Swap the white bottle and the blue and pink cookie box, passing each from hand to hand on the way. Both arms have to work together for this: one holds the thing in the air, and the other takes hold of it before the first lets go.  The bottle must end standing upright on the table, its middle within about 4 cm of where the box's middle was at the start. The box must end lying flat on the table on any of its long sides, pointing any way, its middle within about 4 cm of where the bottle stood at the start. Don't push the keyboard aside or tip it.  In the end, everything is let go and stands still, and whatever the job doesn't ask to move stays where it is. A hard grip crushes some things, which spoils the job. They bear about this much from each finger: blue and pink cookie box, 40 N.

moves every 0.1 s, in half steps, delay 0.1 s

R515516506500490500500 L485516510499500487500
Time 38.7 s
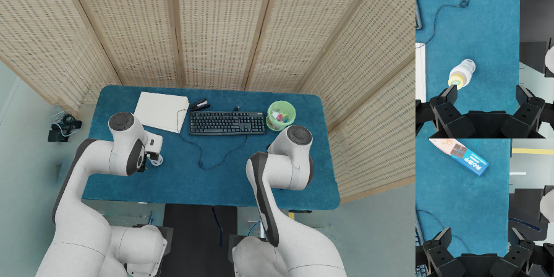C567 R570723309499600499493499400085e560637192 L446723320498600500489499401085e436638203

R532532513500482500500 L470530519497498472500
R561562527500464500500 L449554534496498453500
R587592537500452500500 L434578542494498440500
R606618544498442499500 L426594550491496433500
R613632548495436496500 L423600553490496431500
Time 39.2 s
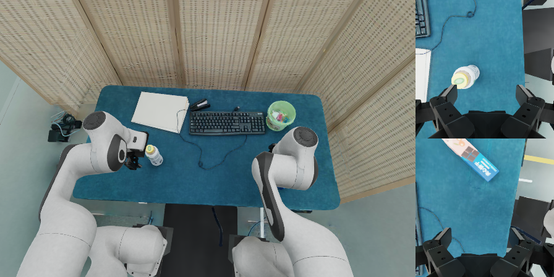C567 R579730313498600502513502401085e563635199 L437729324526597500490503401085e431636211

R615636550495434496500 L428600559490496433500
R614634552495432496500 L428596567489498435500
R614632554495432496500 L433598569488500437500
R617628557495430495500 L436604567486502438500
R614622561495432495500 L443616565485502440500
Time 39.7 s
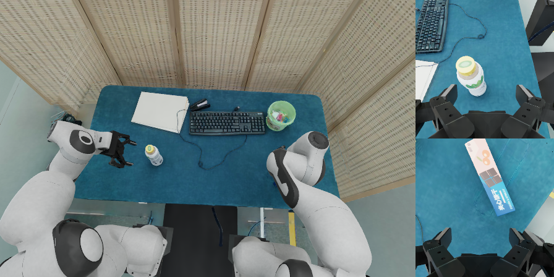C567 R598751320498600502549503413085e568631220 L426743331564577501495505400085e426632238

R610620559495436495500 L449630563487504440500
R591604554495446496500 L467644551488504439500
R574588547497456497500 L481650540488504437500
R546560536496472499500 L496638528490504439500
R524534525498484499500 L507616521493502444500
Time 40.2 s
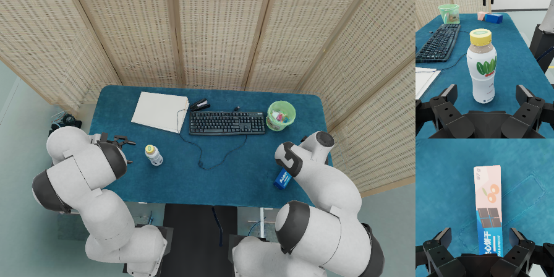C567 R615769327500600500577500436085e573632245 L421763338589545497496501400085e426646285

R512516516500494500500 L505572518496500462500
R506508510 L502532517500500477500
R502506507 L497502518503500488500
R503508505 L495484517504498493500
R503508505 L496484513504498495500
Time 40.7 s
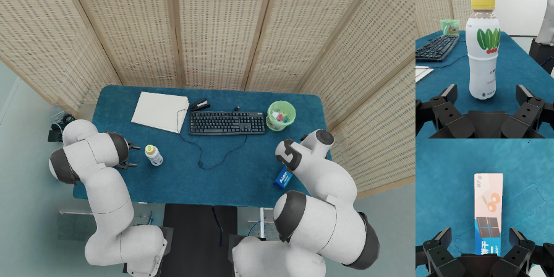C567 R617771330500600500579500439085e573634251 L422776339596528494495498400085e419664303

R503508503 L497488510504496495500
R504508501 L498492506
R504506501 L499496502
R502504501 L502498501
hold
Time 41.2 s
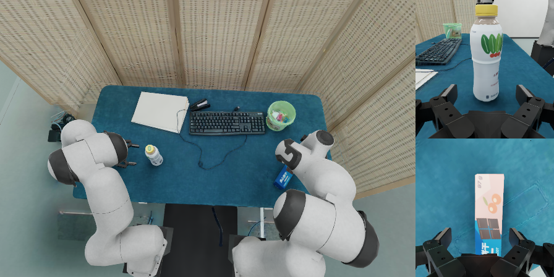C567 R618772330500600500579500439085e573634252 L421775340596526496496500400085e418664303

L504500501
hold
hold
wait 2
R513516497 L526504497
R527536493500502500500 L553506496
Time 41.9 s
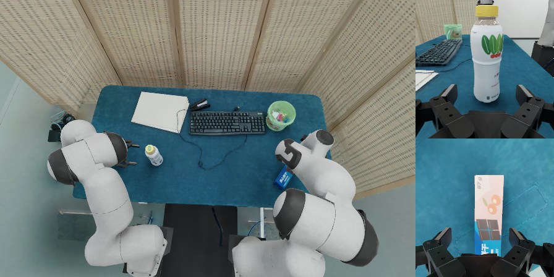C567 R618772330500600500579500439085e573635253 L422775341597525496496500400085e418664303

R529570491 L589512493
R525598492 L617518491
R516598494 L611516487
R509588496 L594512484498500506500
R503566503 L564508485498500506500
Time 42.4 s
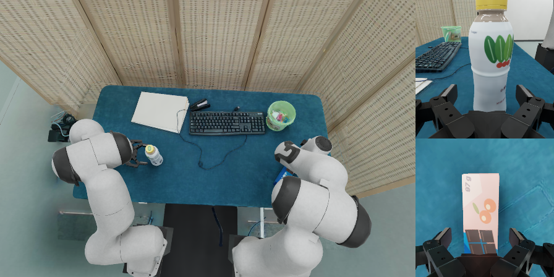C567 R621784328500600500579500438085e574639262 L437777341597523496496500400085e423662302

R502544507 L543506487498498506500
R502522509501500502462 L524504490498498506460
R502508507501500502462 L513504491498498506460
R500500506501500502464 L507504491498498506460
R499498504501500502478 L506506493498498506460
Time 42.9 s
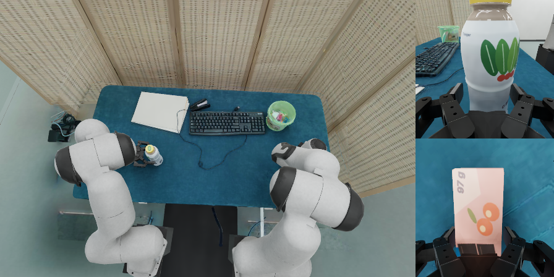C567 R622791328501600499579499438061e575643269 L443777340597524495495500400061e426660301

R497500503501500502493 L506506493498498506460
R495500503 L506506493498498506460
R498500501 L504506493499500504460
R498500501 L504506495499500504460
R498500501 L504506495
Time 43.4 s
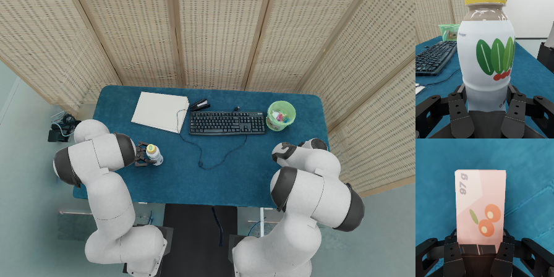C567 R622791329501600499579499438047e576643269 L444777340597526497497501400053e426659300

R496500501 L502506494
R496500501 L502506494
R496500501 L499506496
R493476502 L499494496
R491450502 L499482498
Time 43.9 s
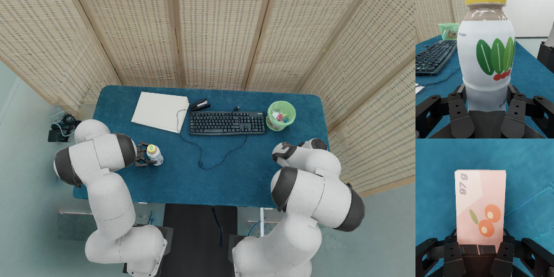C567 R622791329501600499579499438047e575642268 L444777340596526497497500400053e427658300

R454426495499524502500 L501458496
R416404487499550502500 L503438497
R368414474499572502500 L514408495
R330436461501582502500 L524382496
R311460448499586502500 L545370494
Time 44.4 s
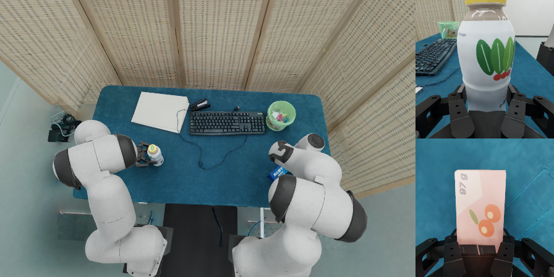C567 R613783331501600500561499420047e572638262 L446774339596528497497499400053e429655297

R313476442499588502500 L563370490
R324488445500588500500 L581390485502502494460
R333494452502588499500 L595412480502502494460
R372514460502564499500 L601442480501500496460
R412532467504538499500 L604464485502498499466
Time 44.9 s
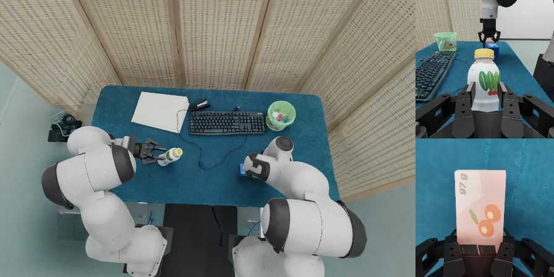C567 R579782325499600498509498400047e566634251 L459759337596527495495499400027e433643284

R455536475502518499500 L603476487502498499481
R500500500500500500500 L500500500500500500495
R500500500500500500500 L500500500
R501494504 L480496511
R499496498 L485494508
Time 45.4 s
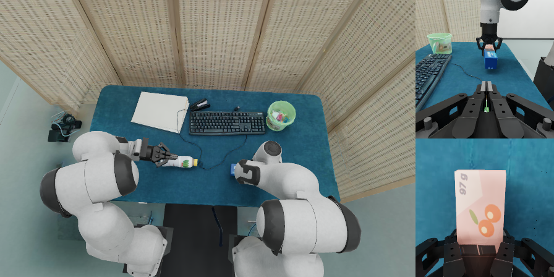C567 R571785324500600500500500400047e563634252 L471759333596528495495498400002e436640278

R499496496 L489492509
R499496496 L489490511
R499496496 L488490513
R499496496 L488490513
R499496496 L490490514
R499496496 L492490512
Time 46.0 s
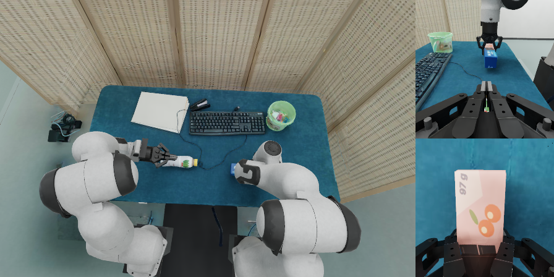C567 R571785324500600500500500400047e563634252 L470759333596528496496498400002e435640278

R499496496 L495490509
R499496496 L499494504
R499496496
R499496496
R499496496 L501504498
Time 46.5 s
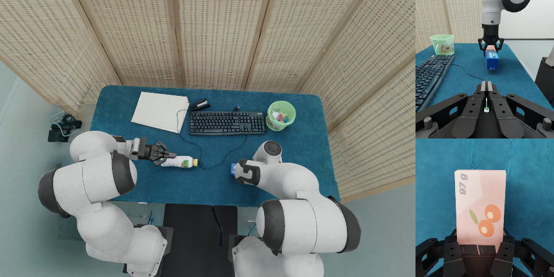C567 R571785324500600500500500400047e563634252 L470758334596527496496500400002e435640278

R499496496 L501504498
R499496496 L500504500
R499496498 L500504500
R499496498
hold
hold
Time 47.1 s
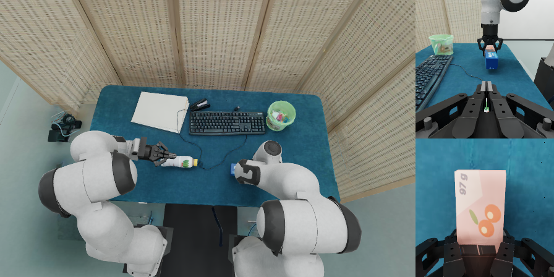C567 R571785323499600500500500400047e564634252 L470758334596527495495499400002e435640278

hold
hold
hold
hold
hold
R501510498 L502502501502500517540
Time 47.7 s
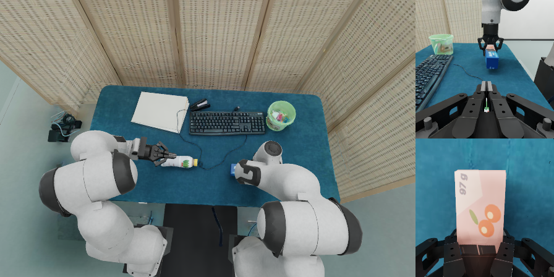C567 R571784323499600500500500400047e564634251 L470758334596527495495499400002e435640278

R499518496500504500500 L504504501501500534540
R498524493 L506504502504502547540
R497528495501506498500 L513492499506502554540
R498532499502506499500 L516484494508500554540
R498536501502506499500 L516482488510498555540
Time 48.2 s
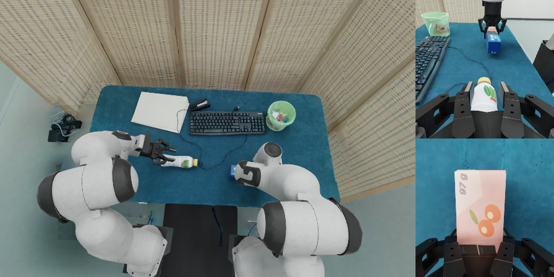C567 R571785321499600499498499400047e564634251 L469762337588547492493497400043e437637273

R496536505 L514484481510498555536
R496538507 L510488478508498554525
R497532512502500499538 L510492478508498554513
R499528512502500499538 L508494479508498552500
R501524513502500499536 L507496481510498553500
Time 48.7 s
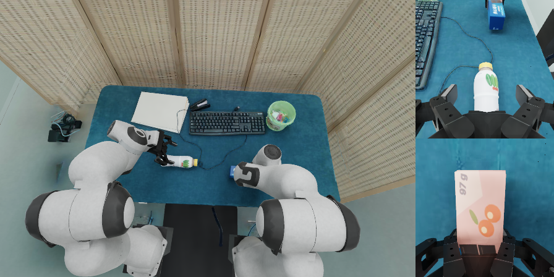C567 R571787320499600499495499400054e563634252 L471762337565576492492496400085e438632258

R501524511501498498525 L505496483510498553500
R501496511501498498513 L505496483510498553500
R501470511 L504494485511498551500
R499418512 L504494485511498551500
R495368511 L502494486511498549500
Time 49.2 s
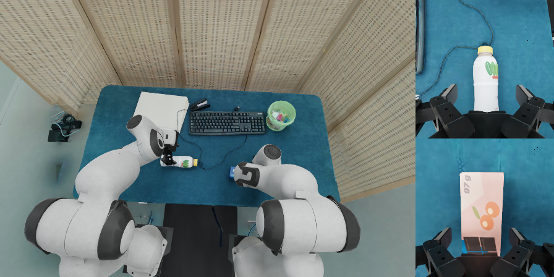C567 R571786320499600499495499400084e564634250 L472764337534594493492495400085e440631251

R478330511 L502494486513498549500
R465310507 L499494489513500549500
R447312504 L496494491511500549500
R431322504 L497494495511500549500
R412338505504498495500 L498494499509500548500
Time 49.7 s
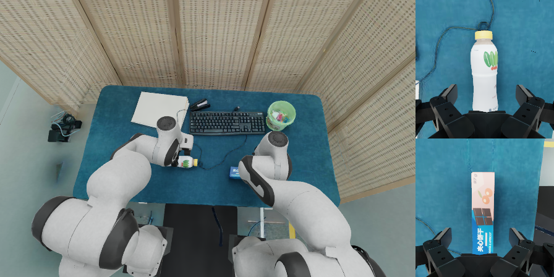C567 R566756321497600498495498400084e569630223 L473765336498600497492496400085e443631250

R400350510502498494500 L501494502508500548500
R391360511 L503498505506500533500
R388366515 L504504507502500515500
R400390516 L500506506
R413410515 L496506505
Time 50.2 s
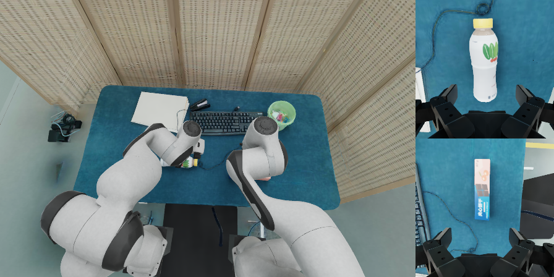C567 R549727321501600501495501400084e571632207 L473763336475597500492498400085e446631251

R440450515 L495504503
R461478512
R475498510
R479506509
R479508509
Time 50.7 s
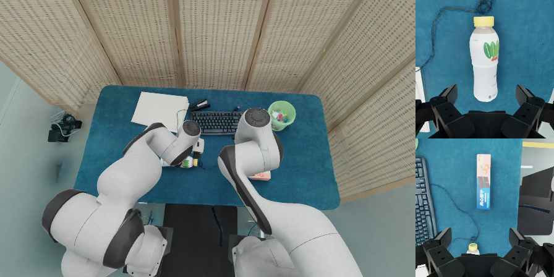C567 R543717322502600501496501400084e571633206 L473764336474597500492498400085e446631252

R479508509
R481508509
R485506510
R489504511
R493502511
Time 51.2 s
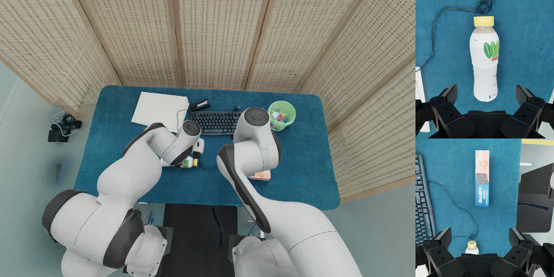C567 R540718322500600500495500400084e570632207 L472764336474597500492498400085e446631252

R498500508
hold
hold
R501498496
R501498496
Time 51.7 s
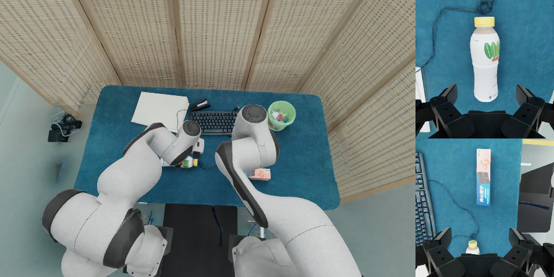C567 R540718323500600499495499400084e570632209 L473764336475597500492498400085e446631253

R501500496
R501500496
R501500496
R501500496
R501500496
R501500496
R501500496 L501522498500496500500
R501500496 L502546499500494500500
R501500496 L492578498
R501500496 L484602500
R501500496 L475614501
R501500496 L468616504
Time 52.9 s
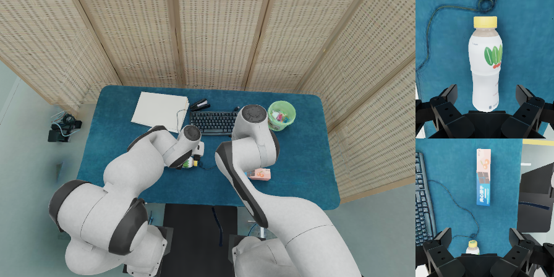C567 R540718323500600499495499400084e570632209 L472776336474597501494500400085e448633261

R501500496 L472594505
L478572504
L485548508
L490530512
L493514517
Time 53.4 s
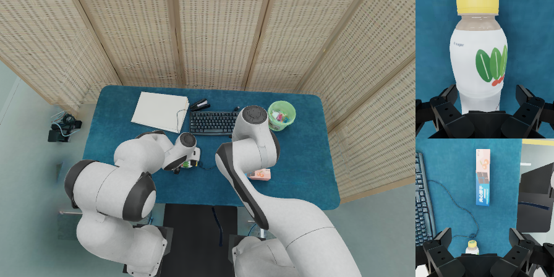C567 R540718322500600499495499400084e570632209 L468791334475597499494498400085e449638273

L495504517
L497498518501498502460
L497496518501498502460
L498496516501498502460
L496498513501500502460
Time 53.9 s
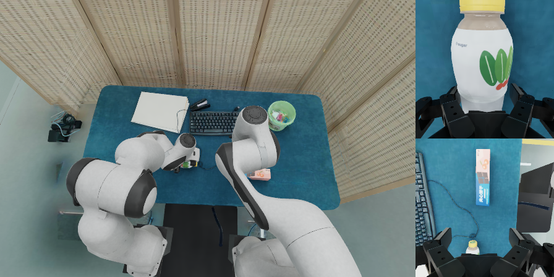C567 R540718322500600499495499400084e570632208 L468792335475597500495498400062e449639275

L494500507499500502460
L494500507499500502460
L496498507499500502460
L500492508501500502460
L500492506502500501460
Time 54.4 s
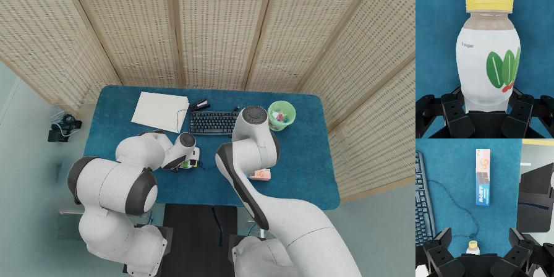C567 R540718322500600499496499400084e570632208 L467793336475597499495498400052e449639276

L501492504502500501460
L501492502
L500494500
L501494498
L501494498
